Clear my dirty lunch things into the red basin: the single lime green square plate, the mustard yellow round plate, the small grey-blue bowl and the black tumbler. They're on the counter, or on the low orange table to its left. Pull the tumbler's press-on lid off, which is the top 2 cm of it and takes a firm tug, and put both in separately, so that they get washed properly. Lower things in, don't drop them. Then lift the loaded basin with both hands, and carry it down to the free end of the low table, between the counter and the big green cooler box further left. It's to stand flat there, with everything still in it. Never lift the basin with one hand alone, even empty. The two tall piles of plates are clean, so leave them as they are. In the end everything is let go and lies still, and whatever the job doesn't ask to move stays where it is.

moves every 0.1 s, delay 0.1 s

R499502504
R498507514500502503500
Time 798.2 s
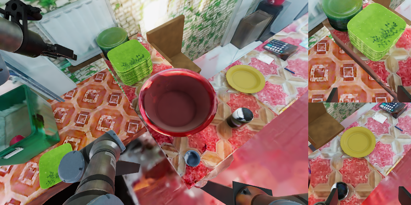C561 R622581304509586550598500482088 L404583350509587548598501480087

R496515530499504507500
R494526549499507512500
R495540567499510517500
R498554583499513521500
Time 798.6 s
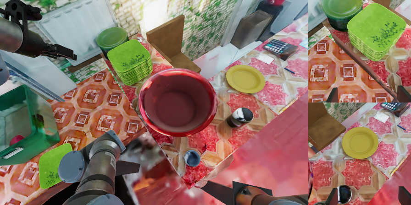C561 R620586314504587549597508477088 L404583350509587548598501480087

R504570594499516525500
R513585600499518528500
R513570577499514522500
R521581576499515524500
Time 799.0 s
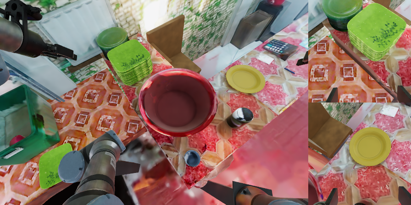C561 R621601334494587549590526466088 L404583350509587548598501480087

R528592572500516526500
R537608570500518529500
R531589553500514523500
R537596545500515524500
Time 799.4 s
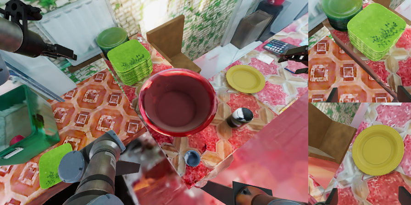C561 R628623352482585550578544454088 L404583350509587548598501480087

R540601536501515525500
R544609528501516527500
R545612518501516527500
R542607508502515526500
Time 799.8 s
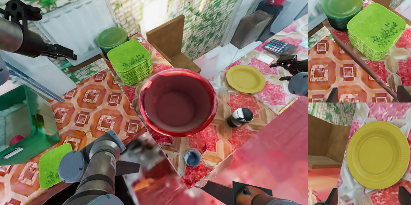C561 R637647360471579554561558446088 L404583350509587548598501480087

R537595499502513523500
R529578494502511519500
R521557492501508514500
R513536494501505509500
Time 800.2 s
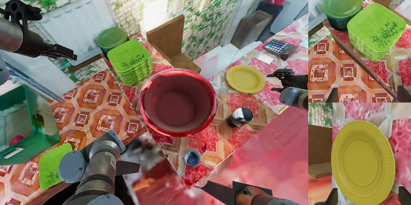C561 R646670360463572558542569441088 L404583350509587548598501480087

R508521496500503505500
R504511498
R502506499
R501503499
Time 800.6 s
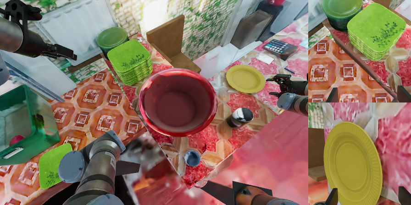C561 R647674360462571559539571441088 L404583350509587548598501480087

R501502499
hold
hold
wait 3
R500503501500500500485
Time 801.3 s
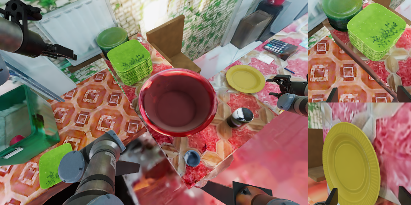C561 R648674359462571559538571440088 L404583350509587548598501480087

R500507502500500500485
R500511503500500500470
R499513503500500500470
R499514504500500500465
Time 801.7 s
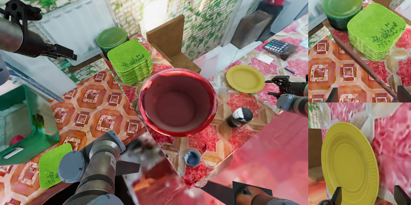C561 R648676359462571559538571440072 L404583350509587548598501480087

R499515504500500500471
R498516505500499500472
R497516506500499500478
R496516508500499500487
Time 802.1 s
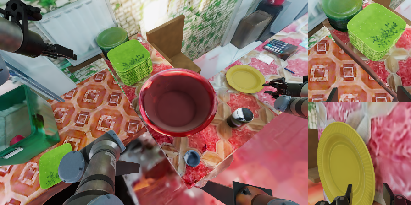C561 R648680360461571559538570440043 L404583350509587548598501480087

R494515510501500500492
R492512513
R491509515
R490506517
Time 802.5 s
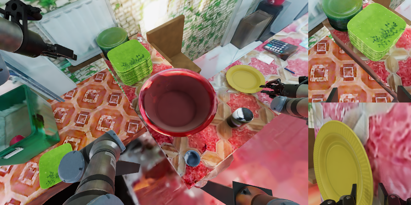C561 R646684363461571559538571441035 L404583350509587548598501480087

R489503518
R491502514
R493501510
R496500506500499500464
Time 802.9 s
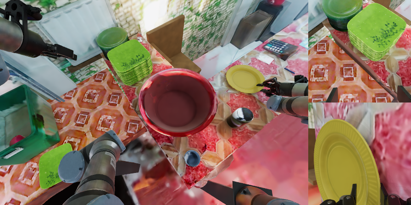C561 R644684366461570560538571441035 L404583350509587548598501480087

R498499504500499500464
R499499502500499500464
R499499501
R499500501500500500475
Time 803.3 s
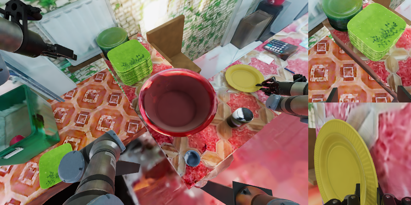C561 R644684367461570559538571441012 L404583350509587548598501480087

R499500500500500499488
R500486500500500499488
R500471499500500500488
R499447497
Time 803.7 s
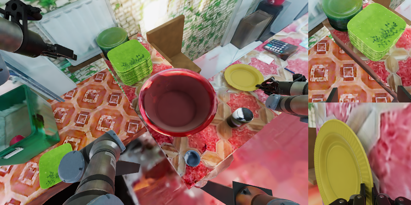C561 R643683367461571559539571441011 L404583350509587548598501480087

R497428496
R489417488500501500490
R482412480500501500491
R483432481500501500493
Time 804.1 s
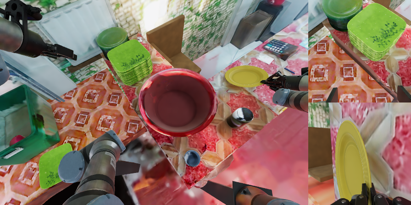C561 R642666366461571559539571441007 L404583350509587548598501480087

R476435474500500500493
R470437469500500500493
R463434462
R458430457
